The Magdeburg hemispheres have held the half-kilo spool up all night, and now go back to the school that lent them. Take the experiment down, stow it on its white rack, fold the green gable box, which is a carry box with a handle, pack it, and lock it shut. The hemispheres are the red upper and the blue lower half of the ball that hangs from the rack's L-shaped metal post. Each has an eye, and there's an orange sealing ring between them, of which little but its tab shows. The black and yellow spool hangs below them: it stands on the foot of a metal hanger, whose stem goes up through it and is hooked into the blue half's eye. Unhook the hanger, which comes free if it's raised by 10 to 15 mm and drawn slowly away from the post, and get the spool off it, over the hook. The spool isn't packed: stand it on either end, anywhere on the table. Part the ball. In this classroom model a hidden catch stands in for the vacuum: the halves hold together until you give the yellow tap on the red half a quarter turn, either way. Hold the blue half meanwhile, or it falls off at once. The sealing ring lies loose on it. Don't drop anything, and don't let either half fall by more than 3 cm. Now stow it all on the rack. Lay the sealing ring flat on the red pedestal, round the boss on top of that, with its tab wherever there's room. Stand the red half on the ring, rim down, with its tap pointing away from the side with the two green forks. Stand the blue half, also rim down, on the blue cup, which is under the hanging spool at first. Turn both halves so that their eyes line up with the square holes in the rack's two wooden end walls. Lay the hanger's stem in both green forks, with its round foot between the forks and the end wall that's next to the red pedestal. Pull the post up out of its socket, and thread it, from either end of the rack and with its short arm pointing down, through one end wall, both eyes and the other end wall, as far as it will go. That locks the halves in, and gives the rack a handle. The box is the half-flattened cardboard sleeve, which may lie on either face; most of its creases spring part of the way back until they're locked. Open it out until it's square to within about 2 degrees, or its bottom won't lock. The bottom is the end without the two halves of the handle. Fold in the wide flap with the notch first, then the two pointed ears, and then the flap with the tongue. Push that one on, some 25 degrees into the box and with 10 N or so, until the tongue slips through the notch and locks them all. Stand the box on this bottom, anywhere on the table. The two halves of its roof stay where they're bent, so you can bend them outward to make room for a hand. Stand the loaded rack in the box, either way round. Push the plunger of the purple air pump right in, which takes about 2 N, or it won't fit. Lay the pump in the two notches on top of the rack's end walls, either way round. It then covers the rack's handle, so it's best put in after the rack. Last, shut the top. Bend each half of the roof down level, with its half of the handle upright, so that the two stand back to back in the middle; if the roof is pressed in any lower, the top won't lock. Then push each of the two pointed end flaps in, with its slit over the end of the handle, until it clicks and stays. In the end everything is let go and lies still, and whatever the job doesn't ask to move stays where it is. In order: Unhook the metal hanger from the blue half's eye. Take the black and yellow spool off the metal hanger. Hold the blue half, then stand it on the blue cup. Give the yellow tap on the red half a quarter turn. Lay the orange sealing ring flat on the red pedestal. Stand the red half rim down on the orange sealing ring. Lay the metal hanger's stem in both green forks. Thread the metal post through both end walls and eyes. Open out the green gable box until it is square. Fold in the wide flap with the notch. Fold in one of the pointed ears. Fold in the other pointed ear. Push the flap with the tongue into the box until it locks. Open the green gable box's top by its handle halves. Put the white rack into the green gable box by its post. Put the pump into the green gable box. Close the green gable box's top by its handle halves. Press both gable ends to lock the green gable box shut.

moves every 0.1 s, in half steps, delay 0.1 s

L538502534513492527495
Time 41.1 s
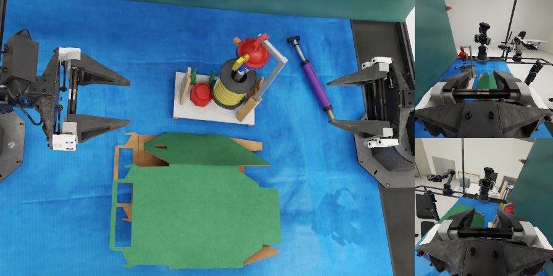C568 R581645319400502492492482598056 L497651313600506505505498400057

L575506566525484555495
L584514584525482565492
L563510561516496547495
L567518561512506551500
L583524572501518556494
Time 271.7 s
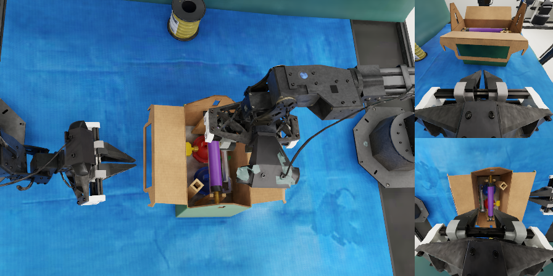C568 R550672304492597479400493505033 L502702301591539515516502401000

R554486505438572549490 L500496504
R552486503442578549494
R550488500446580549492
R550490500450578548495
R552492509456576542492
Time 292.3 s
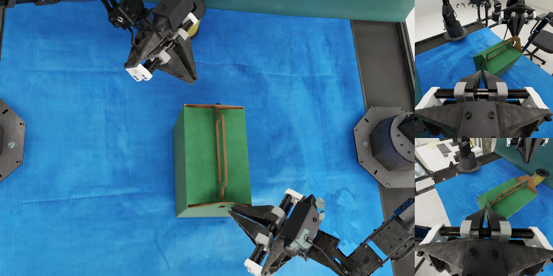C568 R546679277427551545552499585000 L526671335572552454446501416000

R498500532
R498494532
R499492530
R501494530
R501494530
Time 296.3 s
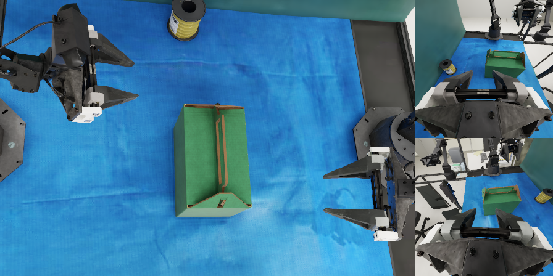C568 R583659283409542503504502600049 L499661327589543516517502401050

R502520492506496496500
R502518492504498496500
R502512494
R502508496
R500504498
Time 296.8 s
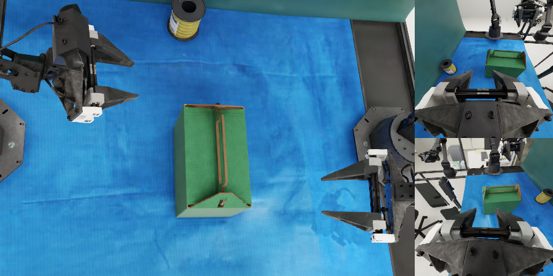C568 R583662282410543503503500600049 L499661327589543516517502401050

hold
hold
hold
hold
hold
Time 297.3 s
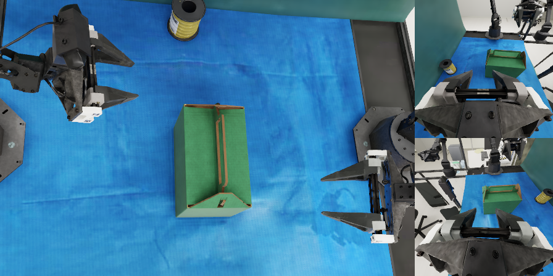C568 R583662282410543503503499600049 L499661327589543516517502401050

hold
hold
hold
hold
hold
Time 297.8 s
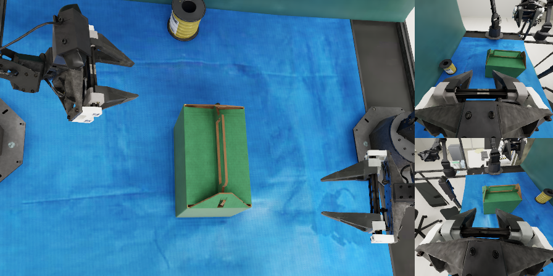C568 R583662282410543503503499600049 L499661327589543516517502401050

hold
hold
hold
hold
hold
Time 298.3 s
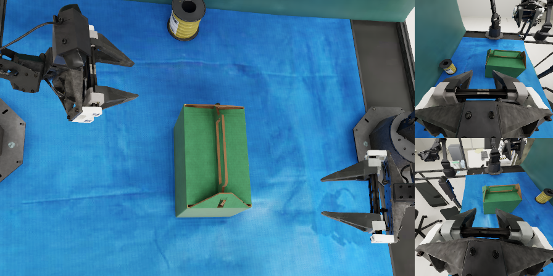C568 R583662282410543503503500600049 L499661327589543516517502401050

done
